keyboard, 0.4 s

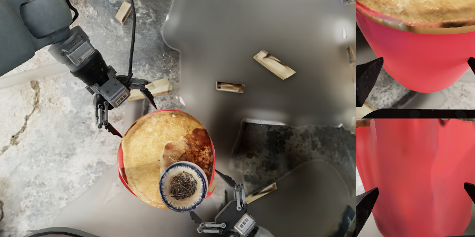R 162 711 -87, -69 18 70, 71 0 70, 101. L 28 709 52, 61 50 -61, -71 0 -71, 98. Camera 835, 16 98 9, 99 -16 0

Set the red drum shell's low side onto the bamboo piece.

R> a5 w5 x6 L> d6 s6 x1
